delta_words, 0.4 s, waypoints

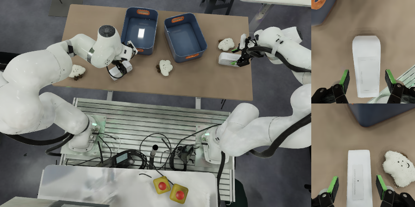R 468 1051 587, -58 81 9, 17 1 99, 72. L -196 1056 514, 0 100 0, 59 0 -81, 72. Camera 1115, 1 96 28, 100 -1 0

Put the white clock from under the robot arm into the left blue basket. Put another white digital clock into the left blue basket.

R down 16 away 1 tipaway 0 close 51 L right 1 down 15 away 1 tipaway 0 close 52
